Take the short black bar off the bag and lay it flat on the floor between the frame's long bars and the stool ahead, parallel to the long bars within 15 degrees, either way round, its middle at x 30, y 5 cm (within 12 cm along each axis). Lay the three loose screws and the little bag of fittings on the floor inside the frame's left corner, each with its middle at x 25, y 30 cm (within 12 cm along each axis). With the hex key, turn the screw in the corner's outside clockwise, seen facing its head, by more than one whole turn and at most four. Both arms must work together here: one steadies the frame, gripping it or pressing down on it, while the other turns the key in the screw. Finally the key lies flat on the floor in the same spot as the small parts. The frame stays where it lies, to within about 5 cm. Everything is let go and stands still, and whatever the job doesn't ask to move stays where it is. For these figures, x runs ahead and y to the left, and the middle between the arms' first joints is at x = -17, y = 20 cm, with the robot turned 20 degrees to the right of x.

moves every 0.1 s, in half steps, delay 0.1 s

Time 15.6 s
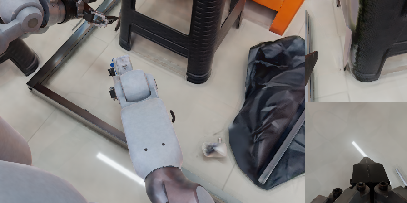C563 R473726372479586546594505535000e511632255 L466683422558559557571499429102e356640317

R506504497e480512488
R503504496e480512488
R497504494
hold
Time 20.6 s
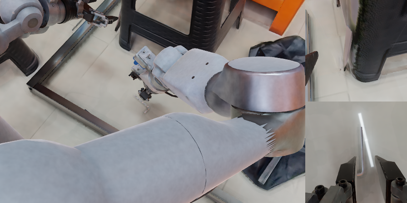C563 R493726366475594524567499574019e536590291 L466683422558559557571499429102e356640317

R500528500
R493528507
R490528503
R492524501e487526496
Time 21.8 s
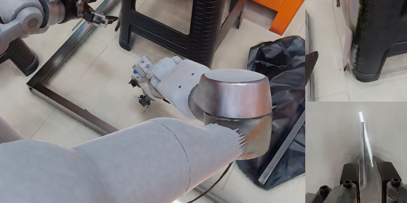C563 R491737367475594523567499574016e529600292 L466683422558559557571499429102e356640317

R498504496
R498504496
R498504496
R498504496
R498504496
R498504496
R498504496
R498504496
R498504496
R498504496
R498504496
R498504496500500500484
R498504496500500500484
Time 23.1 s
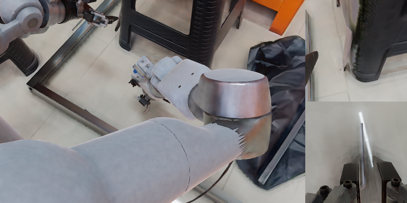C563 R491737367475594523567499574016e529600292 L466683422558559557571499429102e356640317

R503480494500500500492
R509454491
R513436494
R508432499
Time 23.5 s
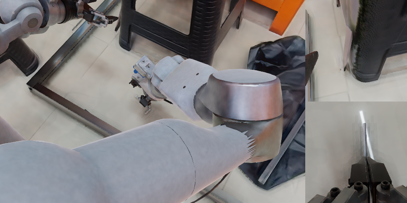C563 R493733365476594522567500574003e532597290 L466683422558559557571499429102e356640317

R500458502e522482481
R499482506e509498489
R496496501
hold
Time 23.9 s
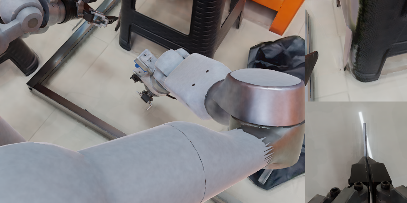C563 R493726365476594523567499574003e536593287 L466683422558559557571499429102e356640317

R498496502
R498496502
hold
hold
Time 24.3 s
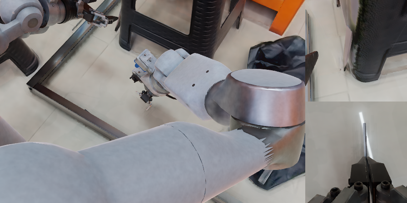C563 R493726365475594523567499574003e536593287 L466683422558559557571499429102e356640317

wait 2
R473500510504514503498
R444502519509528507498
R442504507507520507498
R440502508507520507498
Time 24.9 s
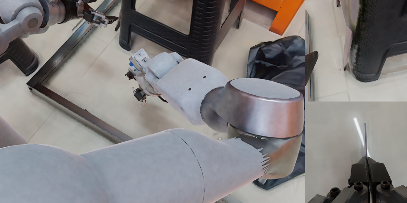C563 R488726367476593529575498566003e536597285 L466683422558559557571499429102e356640317

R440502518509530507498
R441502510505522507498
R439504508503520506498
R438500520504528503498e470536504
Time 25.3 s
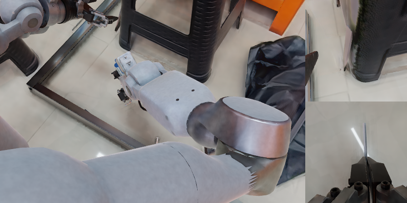C563 R478726370479590538585498552003e533604281 L466683422558559557571499429102e356640317

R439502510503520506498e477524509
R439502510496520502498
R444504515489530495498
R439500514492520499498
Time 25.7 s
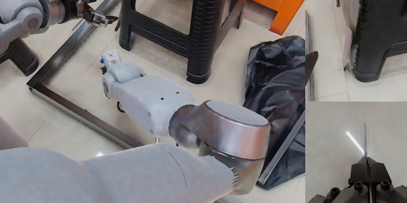C563 R470727373485590540592499538003e528609282 L466683422558559557571499429102e356640317

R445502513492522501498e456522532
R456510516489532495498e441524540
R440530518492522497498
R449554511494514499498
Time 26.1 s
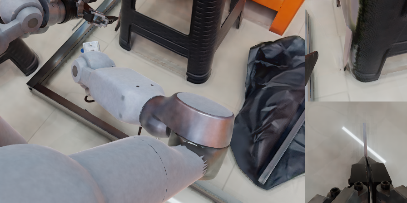C563 R456727376494593536598499518003e516616289 L466683422558559557571499429102e356640317

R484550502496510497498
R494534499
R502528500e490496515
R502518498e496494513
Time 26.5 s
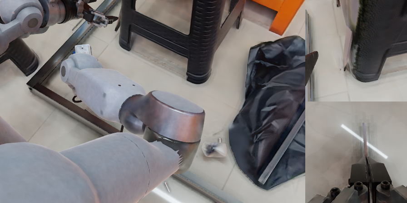C563 R452735377496594534599499513003e507620293 L466683422558559557571499429102e356640317

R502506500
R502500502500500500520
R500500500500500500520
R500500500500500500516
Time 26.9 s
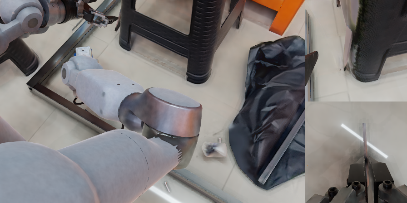C563 R452737377497594534599499513011e506620294 L466683422558559557571499429102e356640317

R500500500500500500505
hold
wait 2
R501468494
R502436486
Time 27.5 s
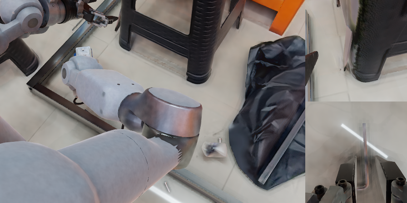C563 R452736377497594533599499513022e508619294 L466683422558559557571499429102e356640317

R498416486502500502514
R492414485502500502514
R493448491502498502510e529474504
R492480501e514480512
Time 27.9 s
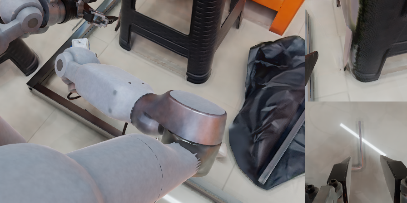C563 R453722373497594534599499512034e515616291 L466683422558559557571499429102e356640317

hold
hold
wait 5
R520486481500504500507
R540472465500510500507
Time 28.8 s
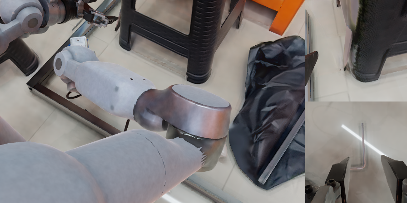C563 R453721373497594534599499512036e517614291 L466683422558559557571499429102e356639317

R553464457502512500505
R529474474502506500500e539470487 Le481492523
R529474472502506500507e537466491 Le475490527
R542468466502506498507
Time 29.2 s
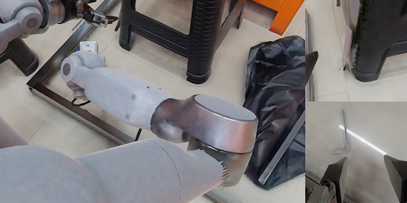C563 R461715366499594535600499506042e525610285 L466683423557559557571499430102e355639318

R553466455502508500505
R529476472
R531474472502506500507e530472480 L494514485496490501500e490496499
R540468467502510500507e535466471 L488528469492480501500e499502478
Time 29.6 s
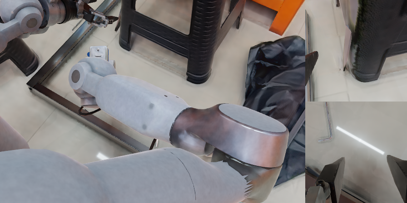C563 R468711360500593536600499502048e532606279 L466683422558559557571499429102e354638319

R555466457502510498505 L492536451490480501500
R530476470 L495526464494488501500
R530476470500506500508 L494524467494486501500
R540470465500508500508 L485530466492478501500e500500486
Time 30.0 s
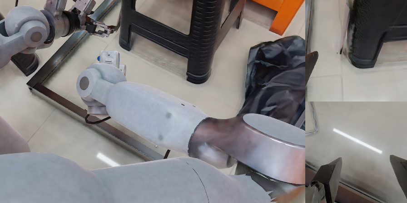C563 R476705352503593536600499495055e539600272 L464688416549562562580497440102e356640313

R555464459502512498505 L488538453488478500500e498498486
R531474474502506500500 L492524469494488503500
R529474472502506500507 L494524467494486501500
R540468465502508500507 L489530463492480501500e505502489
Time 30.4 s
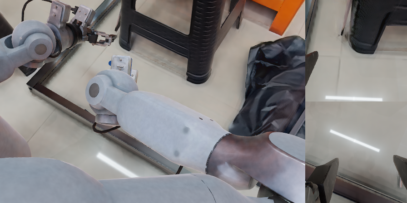C563 R484700346506593537599498489061e544596264 L462693410541565564586494450102e357640309

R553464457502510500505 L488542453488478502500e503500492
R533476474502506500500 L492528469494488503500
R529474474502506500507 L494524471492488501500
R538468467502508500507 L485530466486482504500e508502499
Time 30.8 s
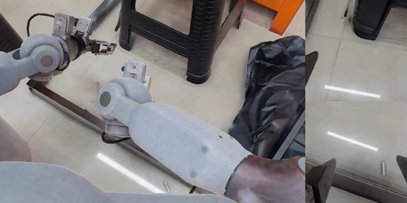C563 R492694339508593537599498484068e548590253 L460698404532569565593492463102e360640305

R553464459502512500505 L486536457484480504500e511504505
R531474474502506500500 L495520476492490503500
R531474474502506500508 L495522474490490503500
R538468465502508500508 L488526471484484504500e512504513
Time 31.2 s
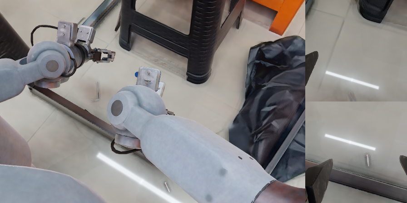C563 R500689332510592537597499478075e550584243 L458704398523574563596492474102e363641304

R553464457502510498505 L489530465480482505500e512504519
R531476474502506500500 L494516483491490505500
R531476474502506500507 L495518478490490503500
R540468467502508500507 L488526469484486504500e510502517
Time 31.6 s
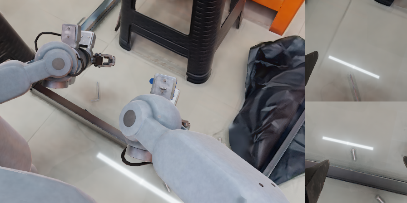C563 R508684325512592538596499472082e550578232 L457708393515580557599492485102e366642306

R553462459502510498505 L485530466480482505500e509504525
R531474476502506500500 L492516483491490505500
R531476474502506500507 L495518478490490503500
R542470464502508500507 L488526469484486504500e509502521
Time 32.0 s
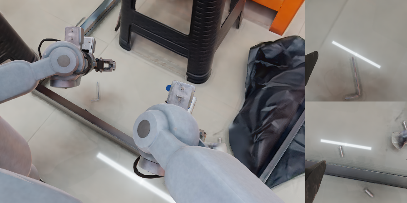C563 R515678318514592538594499467088e549571220 L455712387508586550600493495102e369643308

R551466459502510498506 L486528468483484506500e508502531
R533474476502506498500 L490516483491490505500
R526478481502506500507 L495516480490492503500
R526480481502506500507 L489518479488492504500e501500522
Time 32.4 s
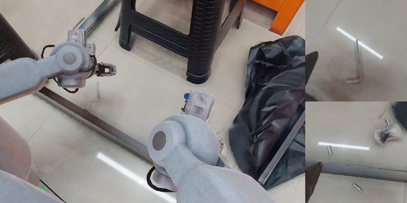C563 R523674312517591537592499462094e546566211 L454716383503590544600495504102e371643310

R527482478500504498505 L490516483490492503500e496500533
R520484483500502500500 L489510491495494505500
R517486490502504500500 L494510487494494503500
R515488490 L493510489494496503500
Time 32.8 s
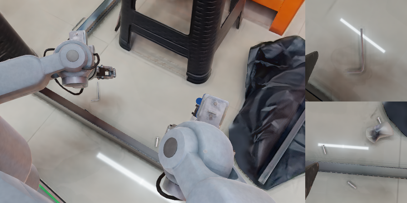C563 R527670308518591537591499459101e542562204 L453718380499593538599497510102e372643314

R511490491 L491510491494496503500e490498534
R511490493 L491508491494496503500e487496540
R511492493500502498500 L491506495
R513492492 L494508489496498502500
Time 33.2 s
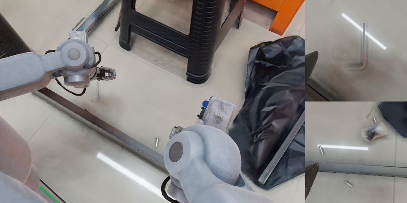C563 R529669306518591537591499458101e541560201 L453719378498594535599497513102e371643317

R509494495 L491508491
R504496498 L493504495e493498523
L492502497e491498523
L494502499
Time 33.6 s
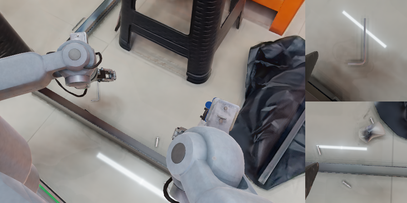C563 R531668305519591537590499457101e540560199 L453720377497594534599498514102e371643318

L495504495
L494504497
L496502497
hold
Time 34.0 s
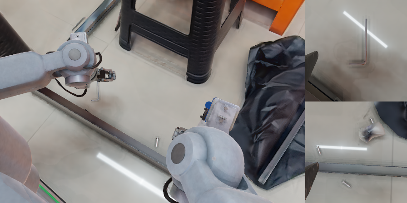C563 R531668305519591537590499457101e540560199 L452720377497594534599498514102e371643319

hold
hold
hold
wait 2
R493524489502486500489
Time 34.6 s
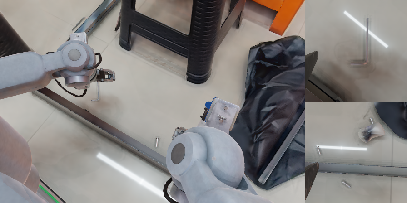C563 R531668305519591537590499457101e540560199 L452720377496594533599499514102e370643320

R483550476502472500489
R478570458496470502480
R478570458496468502485 Le495496523
R481568460498468502479 Le492496529
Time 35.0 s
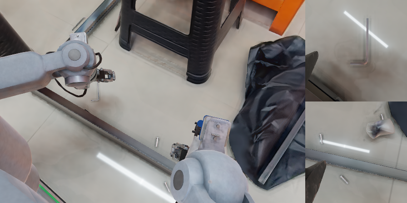C563 R527677302511590542597499476084e539559198 L452721377496594533599499514102e370643320

R481570460498468500485 L501498504
R481570460498468500479
R477568463498468502486
R479568460498468502479 L497518510484498498460
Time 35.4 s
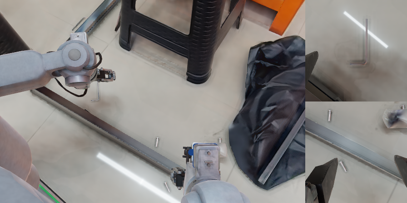C563 R523689296501590544600499501060e539560199 L452720377496594534599499514102e370642324

R481568462498468500486 L497536521467498496460e506492560
R481568462498468500479 L493538543465496496460e512488575
R479568464498466500486 L494538545467498496460
R482564468498466500479 L496550531482498498460
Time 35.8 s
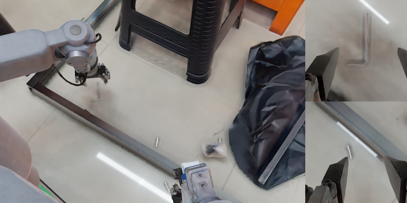C563 R519702289490590543597499525037e542564203 L453727379500599511599499514056e371641332

R485556474498470500485 L493558521496498501465
R494536485500482500491 L494544501498500502480e501494524
R495532495500492500500e502524512 L496524499498500502492e496492529
R492534503e502530516 L499510508
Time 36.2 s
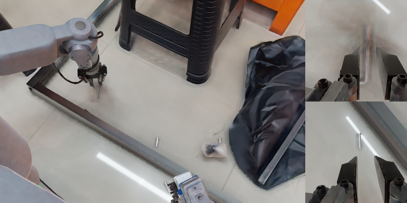C563 R516711286483590540591499542020e544568208 L452736382500600506599499515017e374640336

R489534507 L499508504
R493528507 L498506502
R497522504 L498504502
R496518502 L498504502e493492523
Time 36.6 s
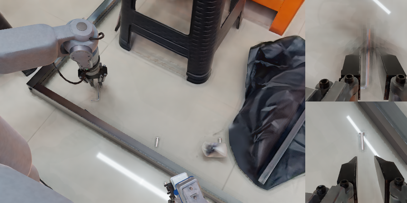C563 R515716287483590540591499542020e545573211 L452737382500600506599499515016e374639338

R496516502 L500504502e491490525
R496516502 L497504504
R496516502 L496506502
R496514501 L496506501
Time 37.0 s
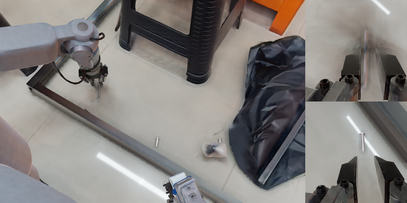C563 R514720288483590540591499542020e545575213 L452737383500600506599499515016e373638341

R498510500 L494506501
R498504500 L494506499e495496511
L494506499
L494506499
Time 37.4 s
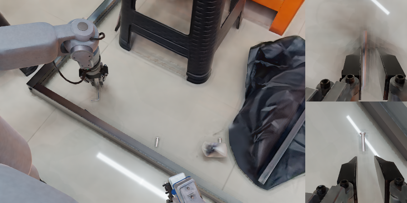C563 R514721288483590540591499542020e545577214 L453737383500600506599499515015e373638342

L494506499
L494506499
L494506499
L494506499
L494506499
L494506499
L494506499
L494506499
L494506499
R495528511500496500500 L494506499500500500485
R491554523500492500500 L494504499500500500485
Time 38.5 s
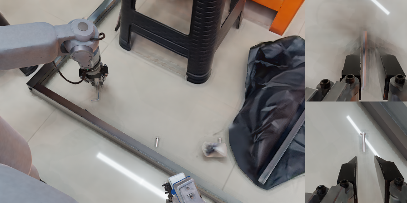C563 R514721288483590540591499542020e545577214 L453737383500600506599499515015e373638342

R495552521498494500500 L492504499500498502492
R498552516 L494502499
R495558521 L496502499e496494515
R494546517 L496502499e494492517
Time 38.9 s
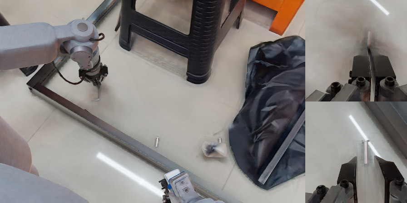C563 R511732293480590539589500546020e546586223 L452738383500600507599499516003e372638343

R503528508
R506512501
R504504501
R504504498500500500481
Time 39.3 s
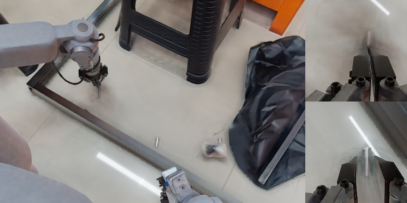C563 R510737295480590539589500546019e545590227 L452738383500600507599499515003e372637344

R504504498500500500481
R506502497500500498489
R506502497500500498493
R504502498500500498493
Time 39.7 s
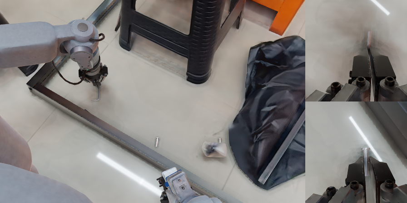C563 R510737295480590540589499546008e545591227 L452738383500600507599499515003e372637344

R504502498500500500493
R504502498
R504502498
R510474485
R515448474
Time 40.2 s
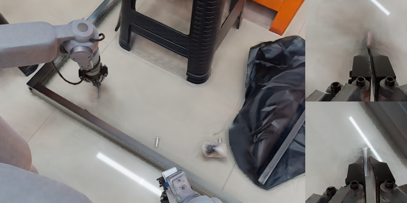C563 R510737295480590540589500546008e545591227 L452738383500600507599499515003e372637344

R515434476
R501452490
R508436483e493452446 L498454500514500502498
R512408468 L498408498531500506498e466494498
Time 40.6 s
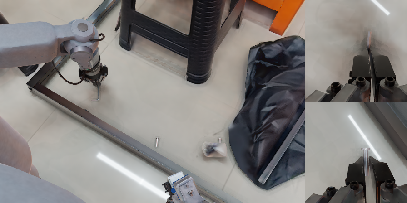C563 R514728290481590539589499545008e546582219 L452738383500600507599499515003e372637344

R514434480 L517426490522502499498
R497472504 L523468489505504495498
R493492511 L504494499
R497496506 L504496501
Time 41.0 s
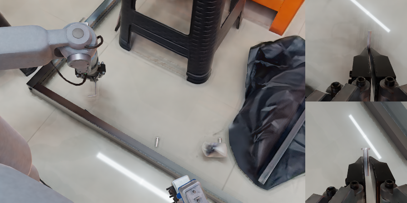C563 R516717285481590539589499545008e544573210 L451727382497598520599500515003e368637344

R499496504 L506496501
R499496504 L506496501
R499498504 L506496503
L504496501
hold
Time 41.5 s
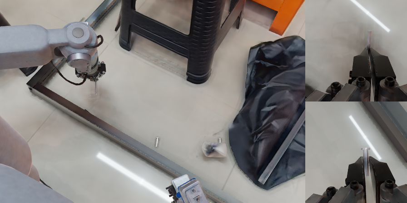C563 R515717286480590539589499546008e544573210 L451726382497598520599500515003e368636344

hold
hold
hold
hold
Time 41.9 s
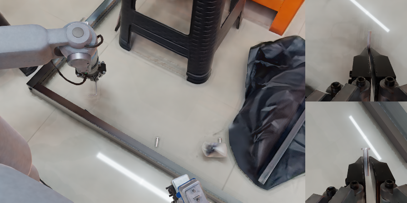C563 R515717286480590539589499546008e544573210 L452726382497598520599500515003e368636344

hold
R481500523 L492476497510500501498
R460500546 L483452492520500501498
R445498561 L479444480522502501498
